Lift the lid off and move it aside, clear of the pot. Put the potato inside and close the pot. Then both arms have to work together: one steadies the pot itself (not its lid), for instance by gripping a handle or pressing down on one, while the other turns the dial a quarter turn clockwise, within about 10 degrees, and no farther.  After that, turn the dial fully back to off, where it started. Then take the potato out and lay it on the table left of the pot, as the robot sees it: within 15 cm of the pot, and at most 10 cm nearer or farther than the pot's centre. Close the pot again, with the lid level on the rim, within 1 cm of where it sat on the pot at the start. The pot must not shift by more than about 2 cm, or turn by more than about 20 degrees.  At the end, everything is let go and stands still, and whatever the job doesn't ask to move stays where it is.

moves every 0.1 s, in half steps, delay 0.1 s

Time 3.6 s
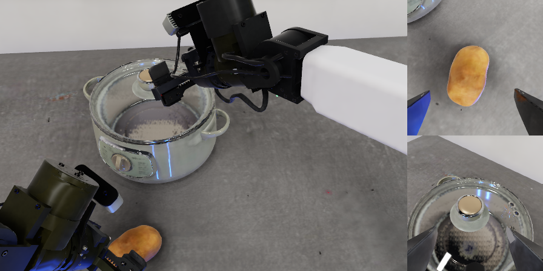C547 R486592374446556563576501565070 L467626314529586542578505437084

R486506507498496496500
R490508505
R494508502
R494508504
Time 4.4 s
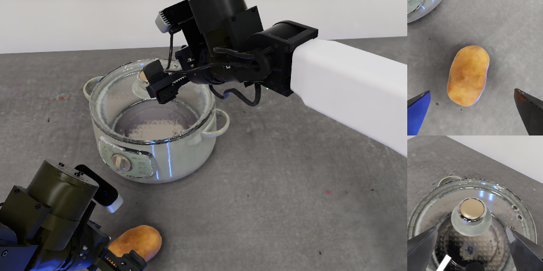C547 R484593376446557562575500566070 L467626314529586542578505437084

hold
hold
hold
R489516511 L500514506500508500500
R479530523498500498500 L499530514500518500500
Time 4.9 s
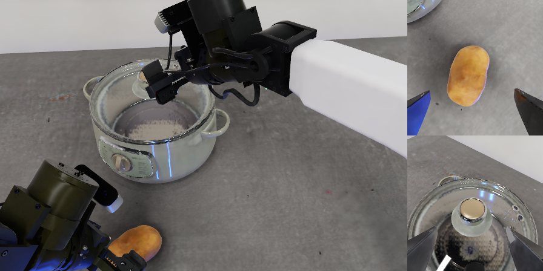C547 R484593376446557562575500566070 L467626314529586542578505437084

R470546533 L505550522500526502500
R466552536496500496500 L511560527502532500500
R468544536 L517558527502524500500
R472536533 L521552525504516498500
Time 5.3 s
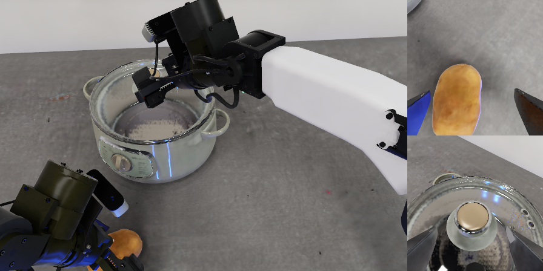C547 R478602382447559560575500566070 L468636318533587536568504427084

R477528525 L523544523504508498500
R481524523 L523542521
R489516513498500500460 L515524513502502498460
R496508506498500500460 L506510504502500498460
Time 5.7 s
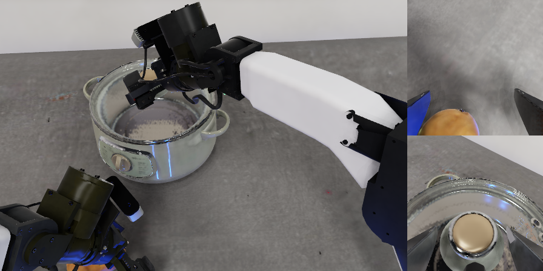C547 R473607387447560560575500566064 L471644322535587535564505423077

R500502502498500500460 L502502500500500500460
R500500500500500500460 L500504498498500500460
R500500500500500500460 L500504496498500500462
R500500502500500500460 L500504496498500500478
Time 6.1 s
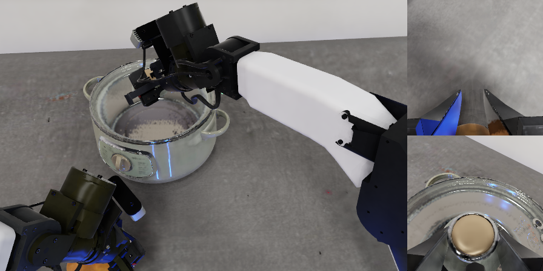C547 R473607387447560560575500566045 L472644323536586536564505423013

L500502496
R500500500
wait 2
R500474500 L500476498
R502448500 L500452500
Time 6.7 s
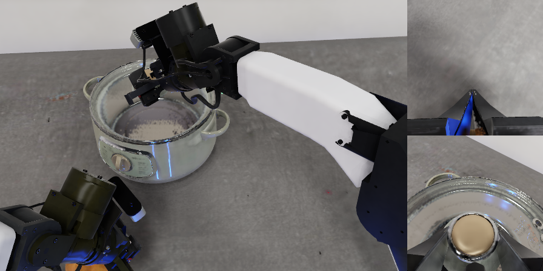C547 R473607387447561559575500566045 L472644322536587535564504423000

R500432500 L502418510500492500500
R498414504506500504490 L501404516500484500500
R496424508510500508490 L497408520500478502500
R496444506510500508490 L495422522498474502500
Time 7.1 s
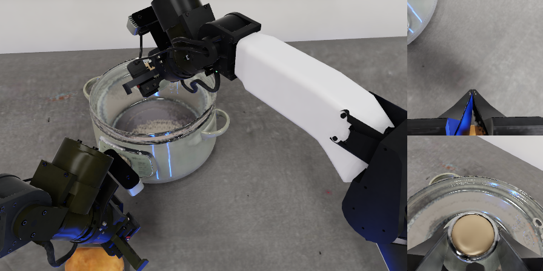C547 R474602387449565557575500567045 L473629325535586537568505427000

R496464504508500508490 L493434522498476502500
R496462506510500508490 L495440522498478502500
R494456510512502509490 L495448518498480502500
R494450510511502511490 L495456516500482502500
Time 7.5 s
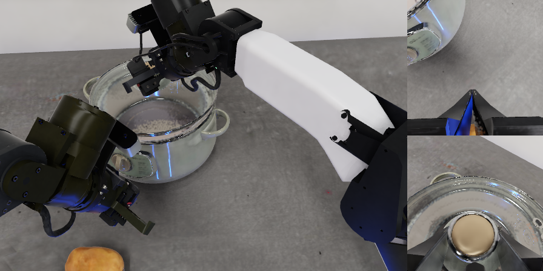C547 R474602386450566556574500567045 L473616329529586541577504436000

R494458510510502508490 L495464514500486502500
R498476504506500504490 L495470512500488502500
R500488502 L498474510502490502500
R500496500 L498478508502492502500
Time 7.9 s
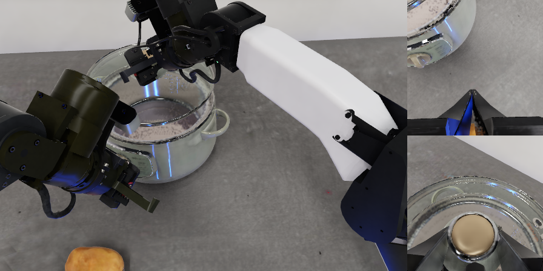C547 R473597387447562559574500567045 L472610331526587542582504442000

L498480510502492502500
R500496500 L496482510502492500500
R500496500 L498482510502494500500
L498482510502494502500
